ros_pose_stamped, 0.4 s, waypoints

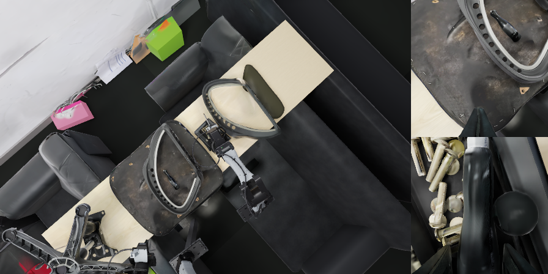R 422 -269 27, 30 -6 -95, -18 -98 0, 40. L 228 271 285, 56 -40 -72, -57 -82 1, 0. Camera 373 -160 1466, 6 -5 -100, -60 -80 0
right_pose: {position: {x: 0.4217, y: -0.2689, z: 0.0273}, orientation: {x: 0.984, y: -0.089, z: 0.156, w: 0.016}}
right_gripper: {position: 0.0405}
left_pose: {position: {x: 0.2283, y: 0.2713, z: 0.2849}, orientation: {x: 0.886, y: -0.277, z: 0.353, w: 0.118}}
left_gripper: {position: 0.0000}

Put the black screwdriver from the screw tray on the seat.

right_pose: {position: {x: 0.4215, y: -0.2691, z: 0.0265}, orientation: {x: 0.984, y: -0.089, z: 0.155, w: 0.016}}
right_gripper: {position: 0.0000}
left_pose: {position: {x: 0.2283, y: 0.2713, z: 0.2849}, orientation: {x: 0.885, y: -0.277, z: 0.354, w: 0.119}}
